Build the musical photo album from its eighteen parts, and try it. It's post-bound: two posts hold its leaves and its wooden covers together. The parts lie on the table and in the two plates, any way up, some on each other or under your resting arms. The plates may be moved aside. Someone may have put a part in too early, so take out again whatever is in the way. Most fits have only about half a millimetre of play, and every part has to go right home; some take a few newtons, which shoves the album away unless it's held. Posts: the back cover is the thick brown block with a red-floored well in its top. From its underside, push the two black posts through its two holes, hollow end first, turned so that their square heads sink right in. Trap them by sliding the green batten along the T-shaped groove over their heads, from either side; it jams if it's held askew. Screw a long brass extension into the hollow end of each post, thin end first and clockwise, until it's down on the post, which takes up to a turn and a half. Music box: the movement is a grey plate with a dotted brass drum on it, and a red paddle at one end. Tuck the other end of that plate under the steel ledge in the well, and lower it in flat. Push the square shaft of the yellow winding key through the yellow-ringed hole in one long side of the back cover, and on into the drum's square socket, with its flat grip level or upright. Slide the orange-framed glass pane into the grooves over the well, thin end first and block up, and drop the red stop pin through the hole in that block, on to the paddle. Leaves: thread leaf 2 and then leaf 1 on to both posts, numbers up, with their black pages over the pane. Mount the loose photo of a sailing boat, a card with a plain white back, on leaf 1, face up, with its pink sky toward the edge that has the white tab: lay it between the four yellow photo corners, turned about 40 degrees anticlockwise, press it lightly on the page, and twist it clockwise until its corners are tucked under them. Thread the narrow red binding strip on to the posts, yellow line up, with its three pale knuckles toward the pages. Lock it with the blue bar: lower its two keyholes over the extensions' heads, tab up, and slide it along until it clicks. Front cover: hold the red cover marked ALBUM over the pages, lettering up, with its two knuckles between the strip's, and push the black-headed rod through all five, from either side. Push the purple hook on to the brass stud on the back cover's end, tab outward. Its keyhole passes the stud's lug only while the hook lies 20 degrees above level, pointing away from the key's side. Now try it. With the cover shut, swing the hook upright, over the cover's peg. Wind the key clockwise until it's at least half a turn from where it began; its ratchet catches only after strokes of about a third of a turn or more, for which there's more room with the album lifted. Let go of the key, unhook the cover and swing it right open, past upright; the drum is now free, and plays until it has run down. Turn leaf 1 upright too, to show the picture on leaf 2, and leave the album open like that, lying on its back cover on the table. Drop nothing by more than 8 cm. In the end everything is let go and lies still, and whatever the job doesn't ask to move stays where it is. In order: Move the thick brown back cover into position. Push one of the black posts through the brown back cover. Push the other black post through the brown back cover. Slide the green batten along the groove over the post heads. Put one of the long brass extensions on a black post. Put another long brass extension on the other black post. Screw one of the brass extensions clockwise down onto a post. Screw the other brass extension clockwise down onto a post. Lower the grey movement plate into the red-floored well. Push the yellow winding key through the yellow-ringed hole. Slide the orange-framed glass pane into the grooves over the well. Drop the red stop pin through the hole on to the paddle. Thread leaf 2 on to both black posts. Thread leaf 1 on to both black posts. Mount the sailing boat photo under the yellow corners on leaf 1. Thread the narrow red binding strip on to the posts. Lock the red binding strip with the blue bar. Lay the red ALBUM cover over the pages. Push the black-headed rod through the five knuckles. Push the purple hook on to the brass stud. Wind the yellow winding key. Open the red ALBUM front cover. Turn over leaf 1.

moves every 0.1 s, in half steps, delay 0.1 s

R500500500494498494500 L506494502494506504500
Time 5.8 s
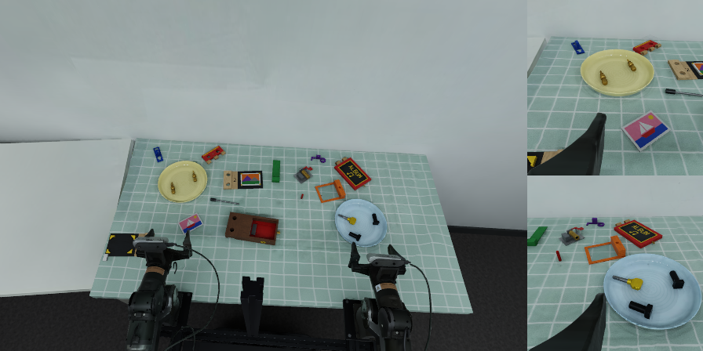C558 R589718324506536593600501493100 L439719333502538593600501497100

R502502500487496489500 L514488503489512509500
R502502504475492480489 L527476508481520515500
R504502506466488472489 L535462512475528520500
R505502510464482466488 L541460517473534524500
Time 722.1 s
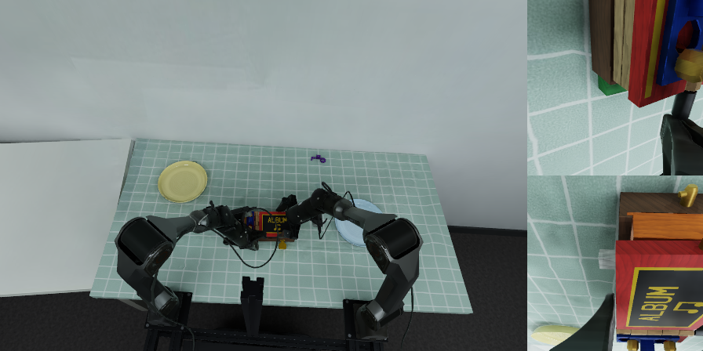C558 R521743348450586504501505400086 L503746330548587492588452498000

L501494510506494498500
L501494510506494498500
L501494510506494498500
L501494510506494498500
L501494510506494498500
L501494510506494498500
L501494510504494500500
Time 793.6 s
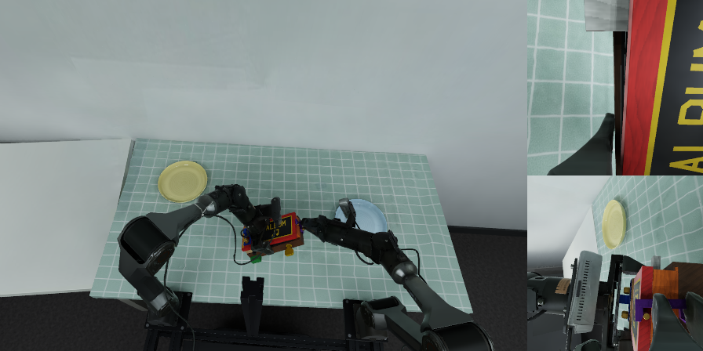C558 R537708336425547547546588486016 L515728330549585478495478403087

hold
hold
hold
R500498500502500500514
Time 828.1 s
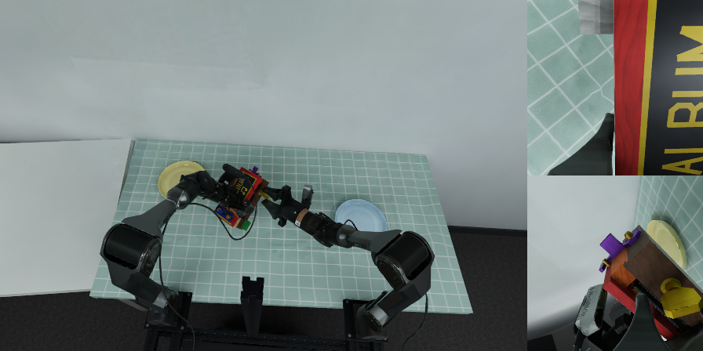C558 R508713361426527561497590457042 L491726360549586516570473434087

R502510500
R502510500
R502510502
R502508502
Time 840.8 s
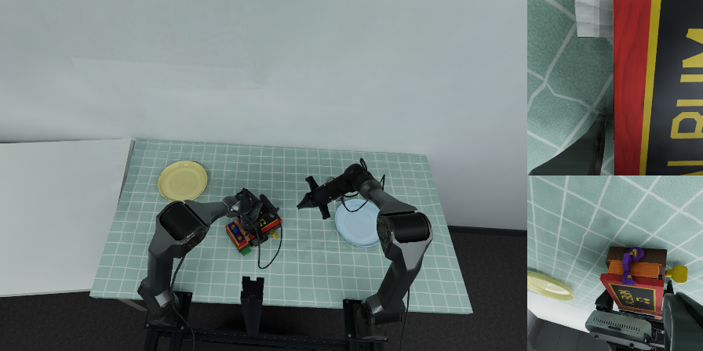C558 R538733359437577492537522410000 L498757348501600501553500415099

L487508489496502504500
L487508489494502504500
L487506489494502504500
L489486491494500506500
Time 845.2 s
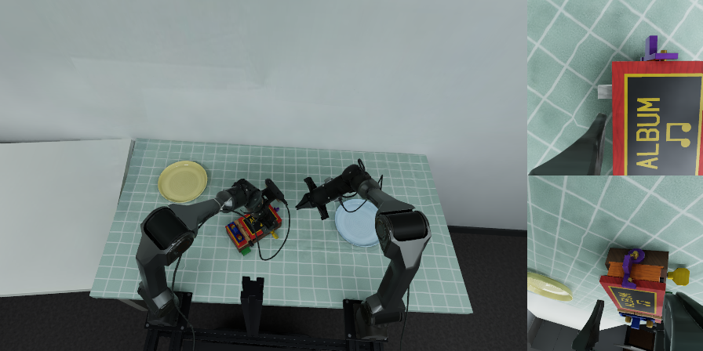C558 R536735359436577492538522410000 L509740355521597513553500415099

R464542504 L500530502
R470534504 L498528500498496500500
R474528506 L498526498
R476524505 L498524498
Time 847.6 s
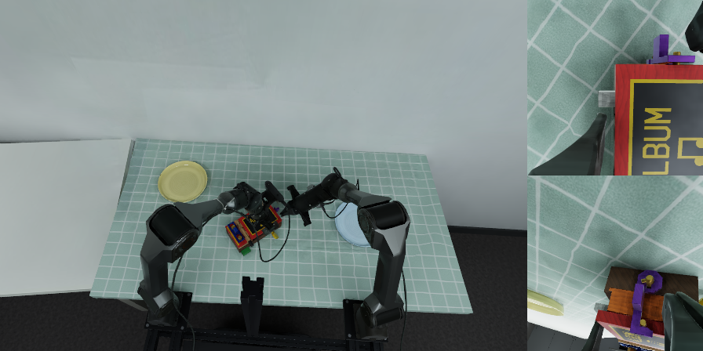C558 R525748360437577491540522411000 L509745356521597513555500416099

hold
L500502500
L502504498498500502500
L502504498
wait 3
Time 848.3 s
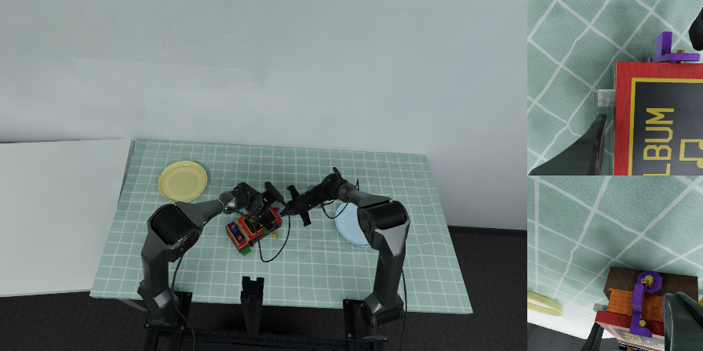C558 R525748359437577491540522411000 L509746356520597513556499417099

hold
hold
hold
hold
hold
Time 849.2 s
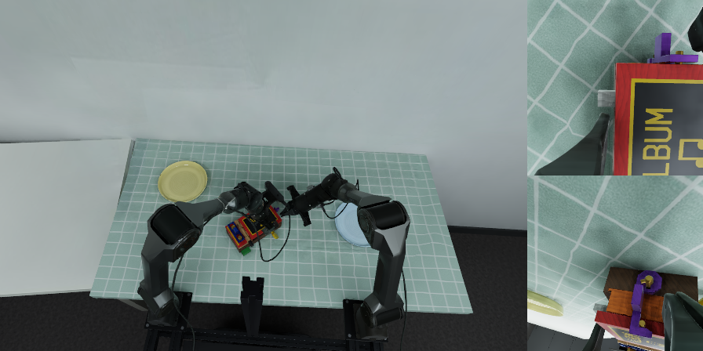C558 R525748359437577491540522411000 L509746356520597512556499417095

L500500500500500500495
L500500500500500500495
L500500500500500500495
L500500500500500500495
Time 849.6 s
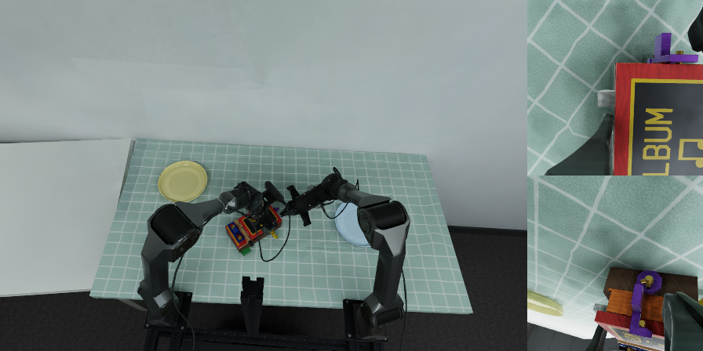C558 R525748359437577491540522411000 L509746356520597512556499417088

L500500500500500500495
L500500500500500500495
L500500500500500500495
L500500500500500500507
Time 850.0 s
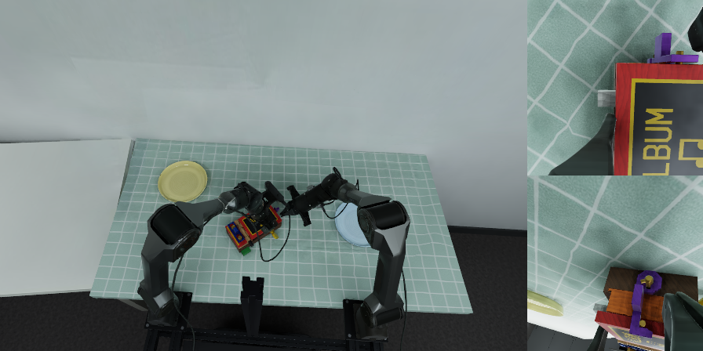C558 R525748359437577491540522411000 L509746356520597512556499417086

hold
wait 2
R494500506
R489500515498498500500
R485500521
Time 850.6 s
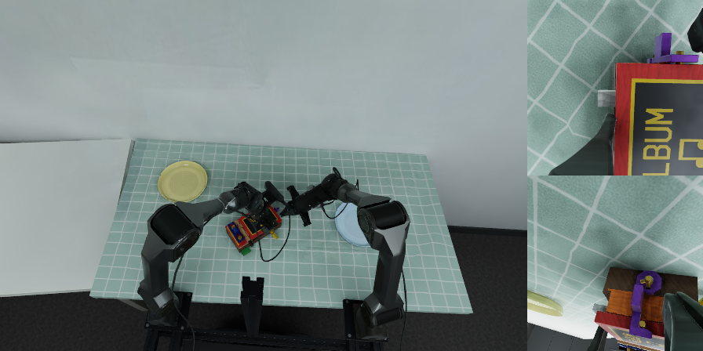C558 R525749360437577491541522411000 L509746356520597512556499417086

R484498525
R485496519
R485496517
R487496515
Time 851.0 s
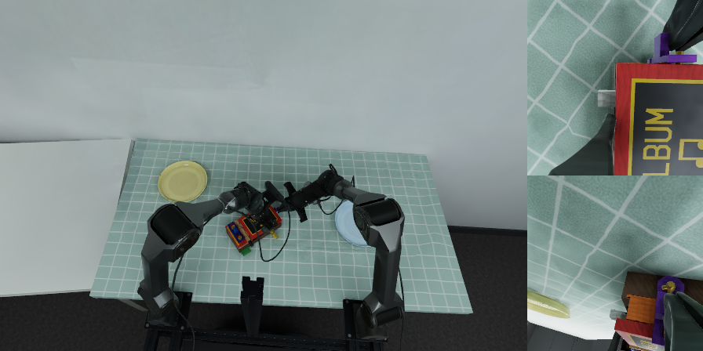C558 R522749364437577491540522411000 L509746356520597512556499417086

R487496515
R502486508
R516478501
R528468498
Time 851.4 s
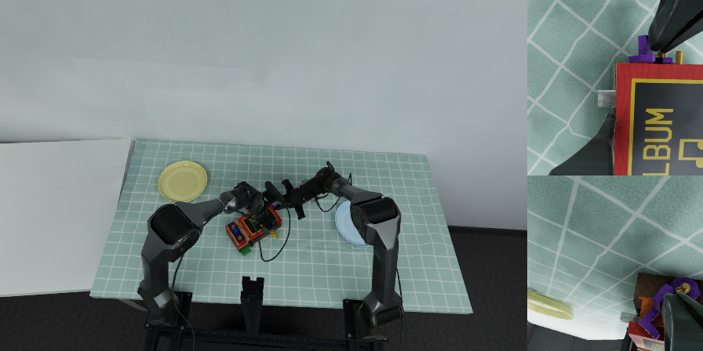C558 R521749365437577490540521411000 L509746356520597512556499417086

R534458500
R534456500
R530462498
R524470497
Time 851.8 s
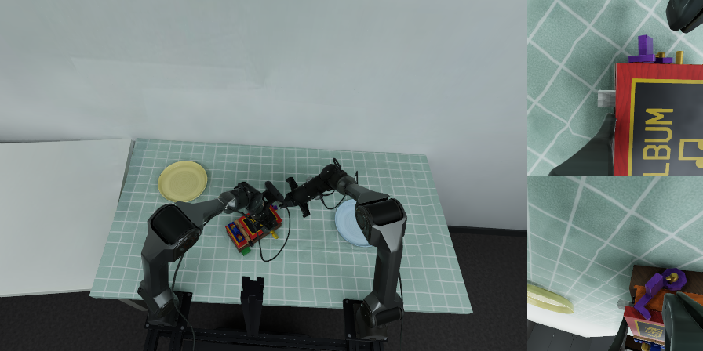C558 R525745366437577490541522411000 L509746356520597512556499417086

R520474497
R518480495
R516482497
R512484497
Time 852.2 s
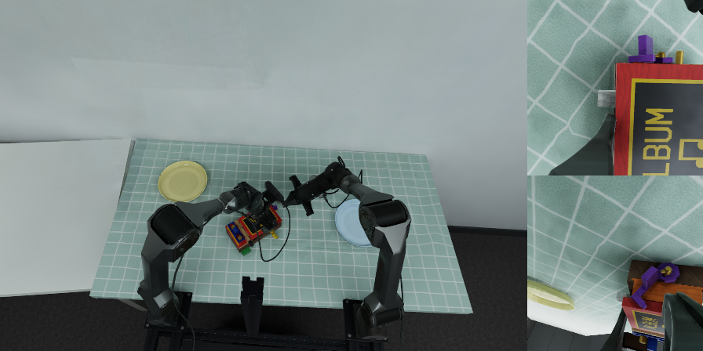C558 R527742366437577490541522411000 L509746356520597512556499417086

R512484497
R510486497
R510488497
R508488498
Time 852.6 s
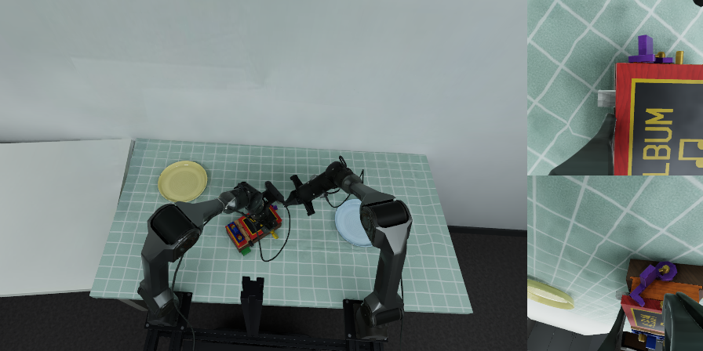C558 R528741366437577490541522411000 L509746356520597512556499417086

R508488498
R506488498
R508488498
R508488498
R508490498
R508490498
R508490498
R508490498
R508490498
R506490498
R502494498
hold
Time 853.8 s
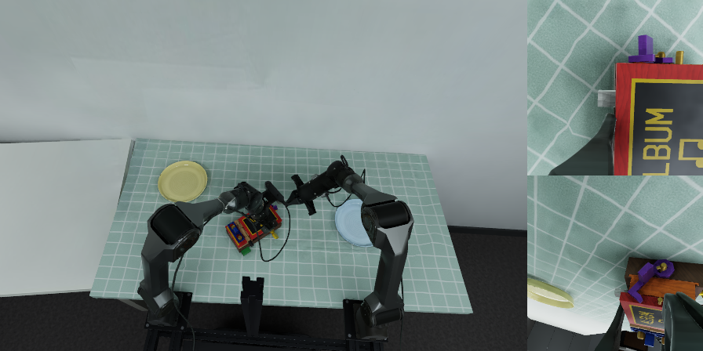C558 R529740365437577489541522412000 L509746356520597512556499417086

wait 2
L500482498502502498500
L498462496504502496500
L494446494505502492500
L488432493507500490500
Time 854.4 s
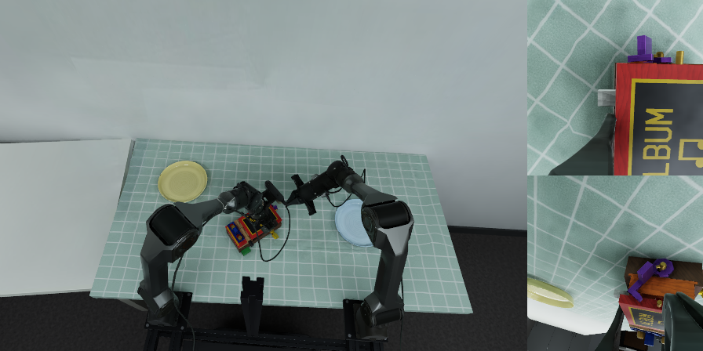C558 R529740365437577489541521411000 L509744356521597513556499417086

L479432487509500489500
L473436482507500490500
L465442478507500488500
L460446474507500488500
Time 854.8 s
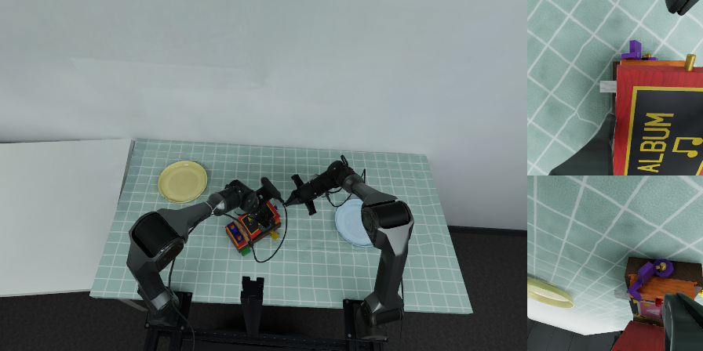C558 R529740365437577489541521412000 L507734354526595517555500416086

L454454471505500490500
L452462469505500490500
L448472465505500490500
L446480463505500490500
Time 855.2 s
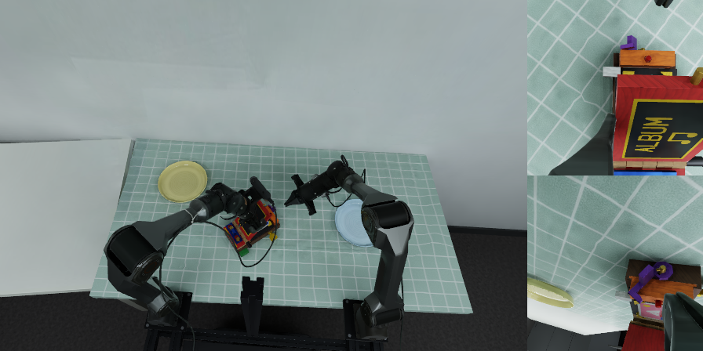C558 R529740365437577489541521412000 L501726350532592521555500416086

L446490463505500492500
L450496467503500492500
L460500474504500494500
L467504478
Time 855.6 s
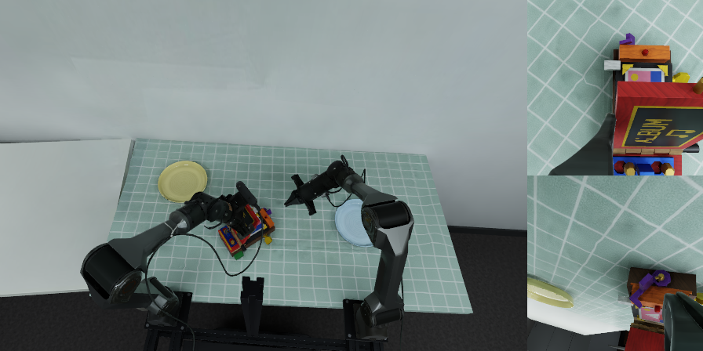C558 R529740365437577489541521412000 L493724345537590524555500416086

L471506480502500496500
L473508482
L479510483
L481512485500500500500
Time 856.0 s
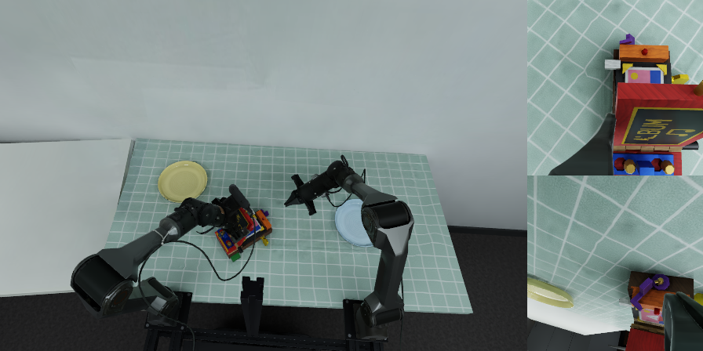C558 R529740365437577489541521412000 L490723343540588526555500416086

L479514483
L479514483
L479514485498500500500
L479516485
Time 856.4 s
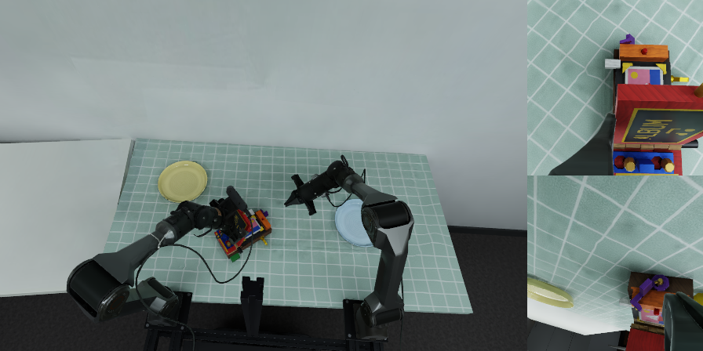C558 R529740365437577489541521412000 L489723342541587528555501417086

L481516485
L481518485
L483518485
L485518487496500504500
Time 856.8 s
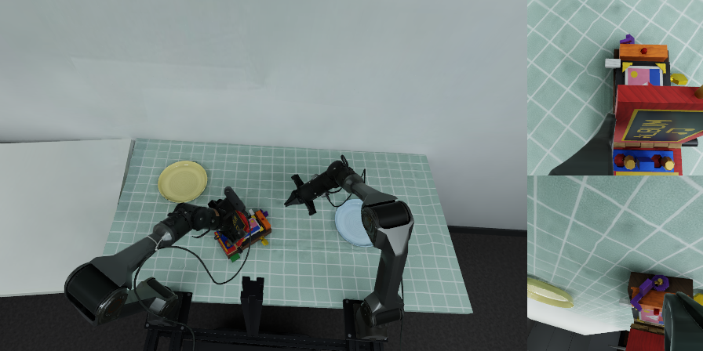C558 R529740365437577489541521412000 L488723342542586528555500417086

L485518487494500504500
L485518487494500504500
L485518487494500504500
L485518487494500504500
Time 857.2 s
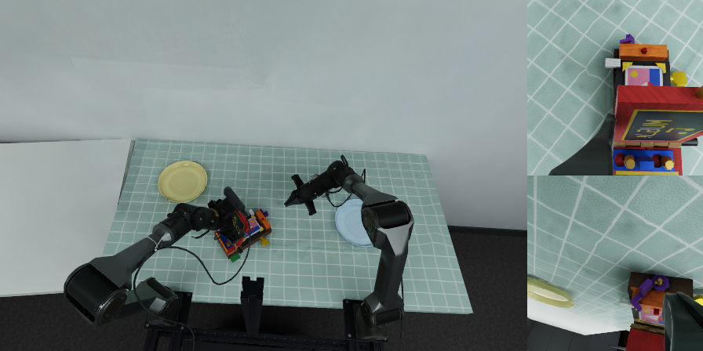C558 R529740365437577489541521412000 L488723342542586528555500417086

L485518487494500504500
L485518487494500504500
L487518489
L489516491
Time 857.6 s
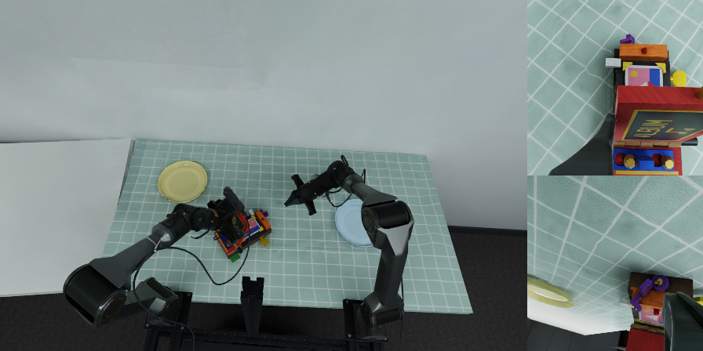C558 R529740365437577489541521412000 L488723341543586529556500417086

L490516493
L492516493
L492516493
L492516493496500504500
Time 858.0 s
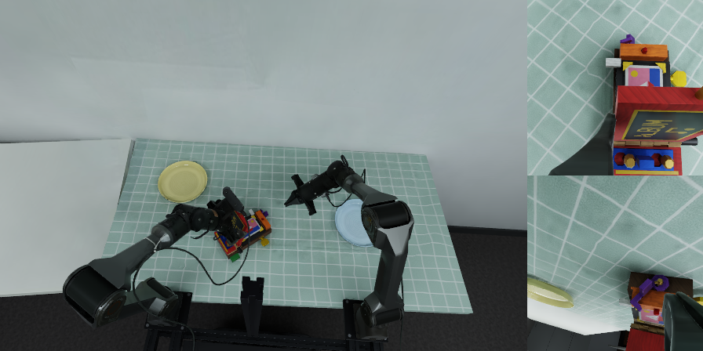C558 R529740365437577489541521412000 L488723341543586529556500417086

L491516491496500504500
L492516493496500504500
L492516493496502504500
L492516493496502504500
L492516493496500504500
L492516493494500504500
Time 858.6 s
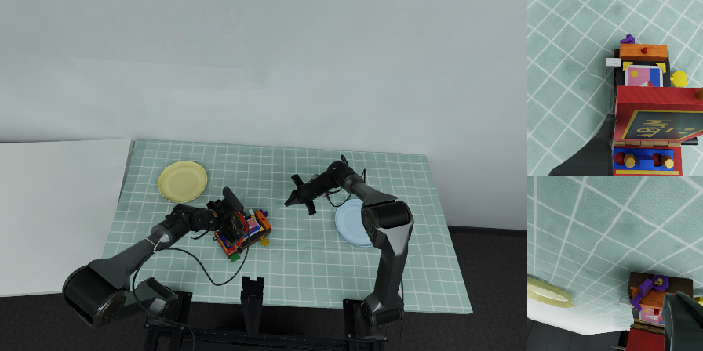C558 R529740365437577489541521412000 L487723341543585529556500417086

L492516493494500504500
L494512494496500504509
L496508496498500502500
L496506498
L498504498
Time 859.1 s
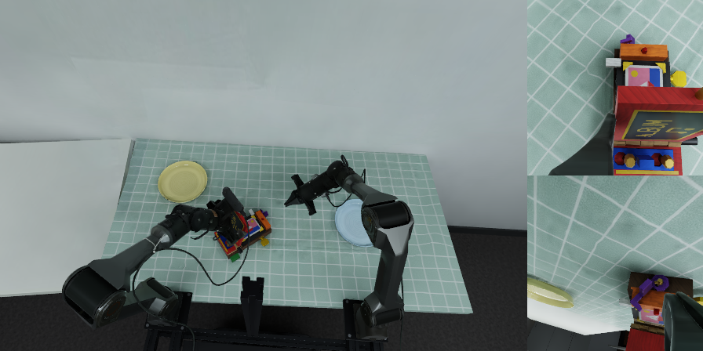C558 R529740365437577489541521412000 L487723341543585529556500417086

L498504500
L498502500
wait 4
L490502493500500498500
L479500487504500496500
L473502482506500494500
L473500482505500492500
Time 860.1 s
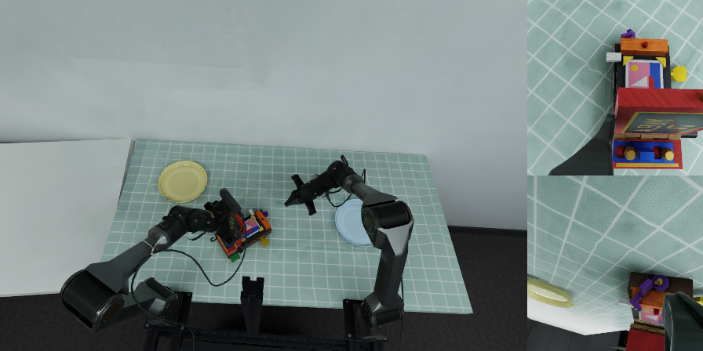C558 R529740365437577489541521412000 L485723340543585529556500417086

L475500482507500490500
L475500484507500490500
L485498489505500492500
L490500493506500494500
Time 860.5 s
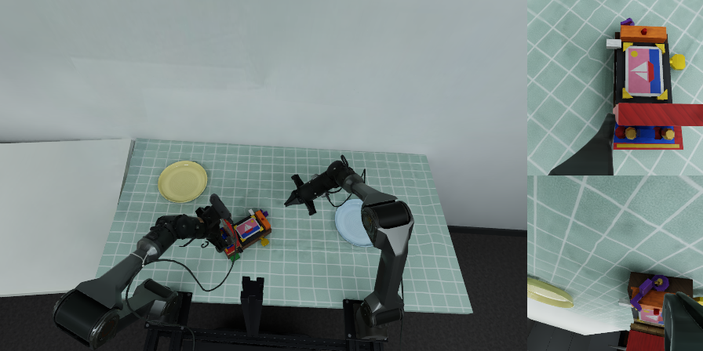C558 R529740365437577489541521412000 L480724337546583531555500417086

L490500493506500494500
L490500493505498492500
L490500493505498492500
L490500495505498492500
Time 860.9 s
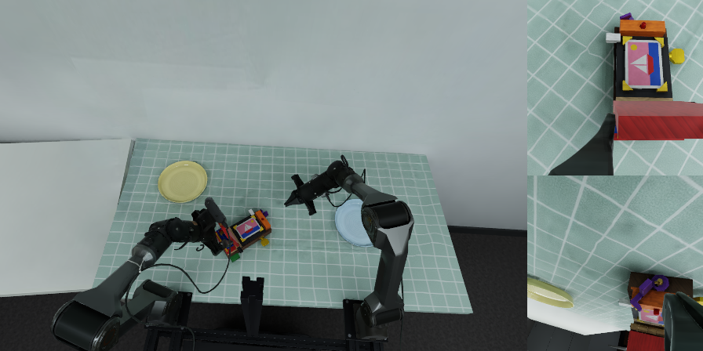C558 R529740365437577489541521412000 L477724335548582532555500416086

L494498496506498494500
L496498498506498494500
L498498500506498494500
L500498500504498496500
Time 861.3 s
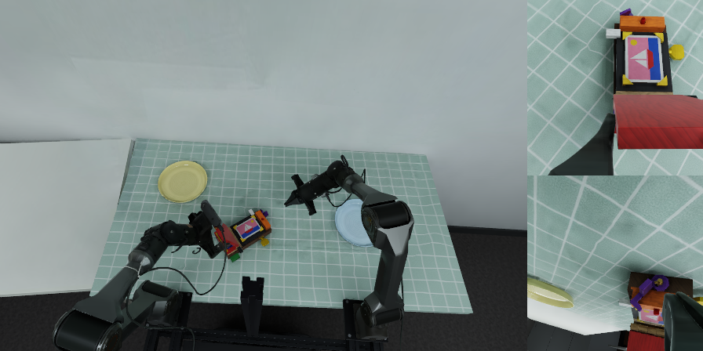C558 R529740365437577489541521412000 L475725334550580533555500416086

L500496500504498496500
L502496502504498496500
L502496502
L504494504
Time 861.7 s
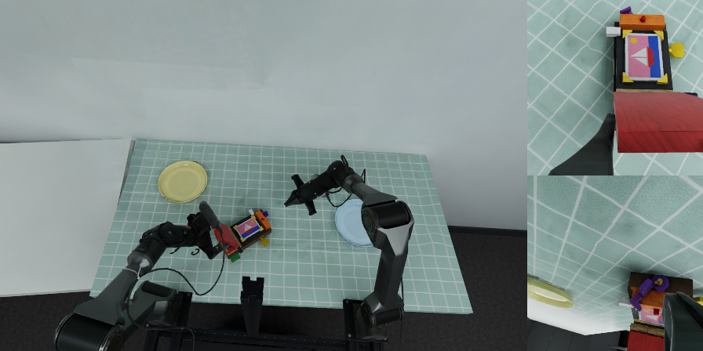C558 R529740365437577489541521412000 L475725333550580533555500416086

L504494504
L506494504
L506494504
L506492506504496496500
L504492506504496496500
L504494506
L504492506
L504492506
L504492506
L504492506
L502496502502498498514
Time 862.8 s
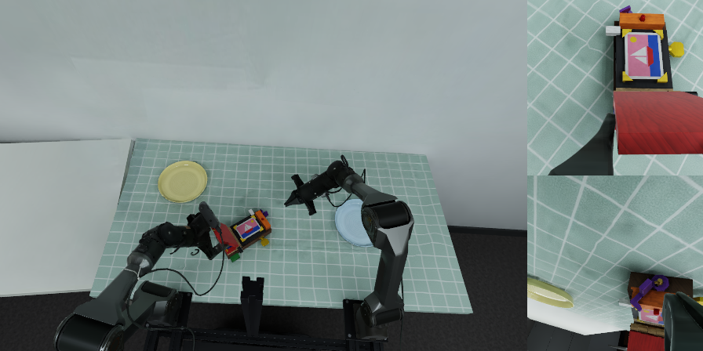C558 R529740365437577489541521412000 L475726333550580533554500416086

L500500500500500500514
L500498502500500500508
L500494506
L500494506
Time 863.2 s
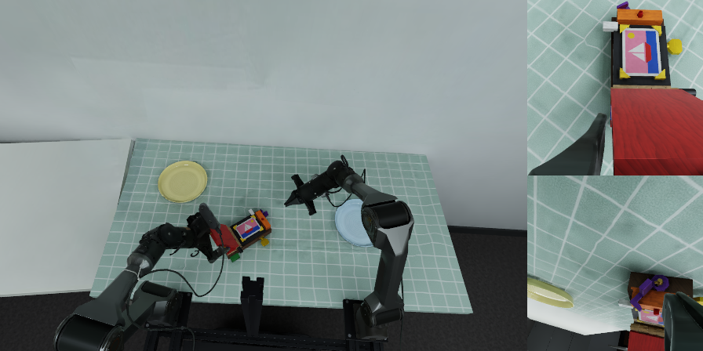C558 R529740365437577489541521412000 L475726332550580532554499416099

L500494508
L492480502
L482466497
L473442492
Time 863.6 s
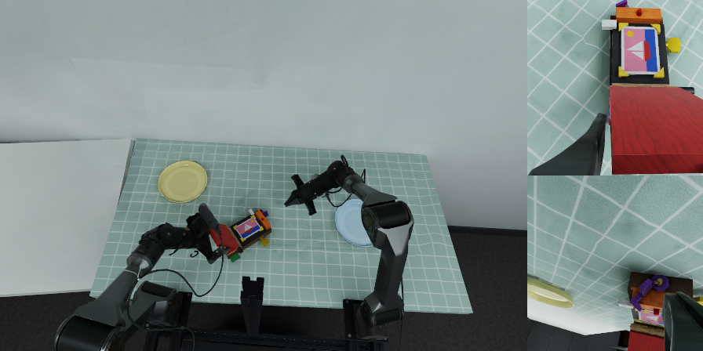C558 R529740365437577489541521412000 L474726331550581531554498416099

L469424492506502502500
L483406511506506504500
L496396528506510506500
L513394545504510508500
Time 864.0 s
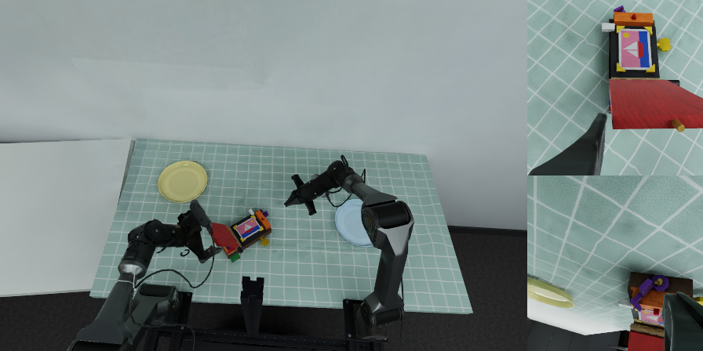C558 R529740365437577489541521412000 L470715329550581530552498415099

L521400555502508508500
L534416564497506512500
L542428569493504514500
L553458573489500517500
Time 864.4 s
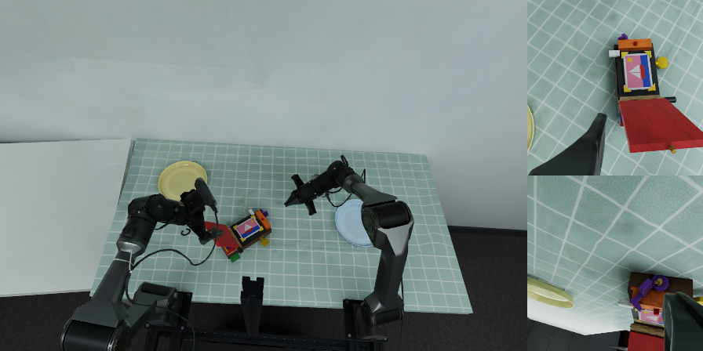C558 R529740365437577489541521412000 L474701338547584526548500412099

L557484573487496517500
L546498555493496514500
L545518543491494515500
L546536535489496519500
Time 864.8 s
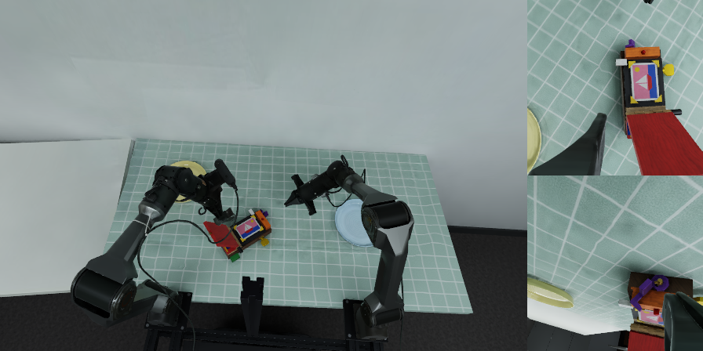C558 R529740365437577489541521412000 L482701347537591516549496413099

L542532529491496515500
L540542526491496517500
L542548523493496516500
L537542522497496514500
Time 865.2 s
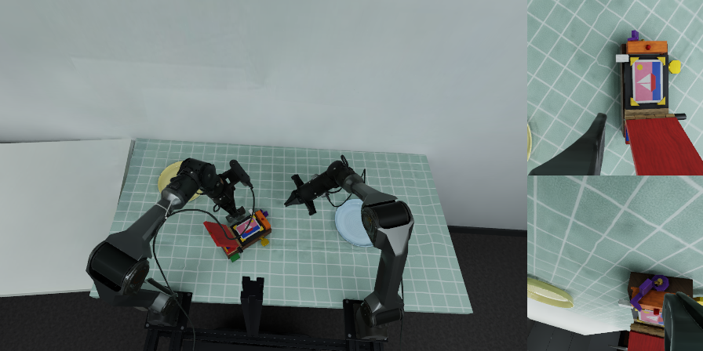C558 R529740365437577489541521412000 L486709349527596508551493414099

L535548520499496514500
L539554520499496514500
L535544518501498510500
L535550512503498510500
